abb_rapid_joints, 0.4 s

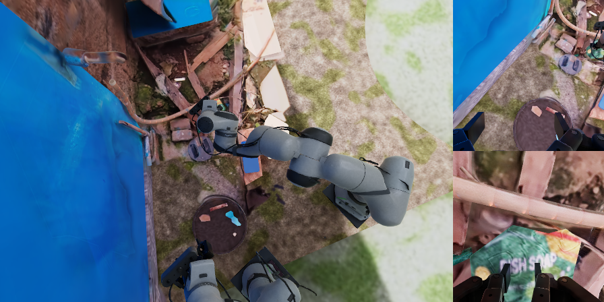R joints 30 70 -13 -65 -17 140 39, 749 -88 36, 27 -31 -91, -6 -95 31, 32. L joints 5 -64 7 -162 1 125 7, 343 363 502, 47 -2 -88, 2 -100 3, 88. Camera 415 130 1429, 10 -9 -99, -67 -74 0
T_ROB_R: MoveAbsJ [30.0,70.2,-13.1,-65.2,-17.0,139.8,38.9], vmax, fine, tool0;
T_ROB_R: g_MoveTo 32.0;
T_ROB_L: MoveAbsJ [5.1,-64.3,6.8,-162.0,0.9,125.0,7.1], vmax, fine, tool0;
T_ROB_L: g_MoveTo 88.4;

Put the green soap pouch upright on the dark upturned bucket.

T_ROB_R: MoveAbsJ [33.5,56.7,-10.3,-83.3,-16.1,141.9,40.0], vmax, fine, tool0;
T_ROB_R: g_MoveTo 0.4;
